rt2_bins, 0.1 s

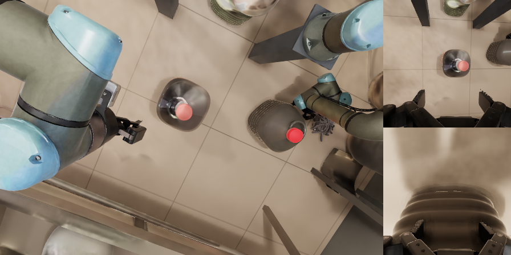R -223 -643 118, -48 24 -84, -44 -90 -1, 88. L -461 170 988, 0 -12 -99, 0 -99 12, 87. Camera -314 85 1531, -18 -14 -97, 43 -90 5

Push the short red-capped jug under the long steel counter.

0 128 128 128 128 128 128 0 128 128 128 128 128 128 2
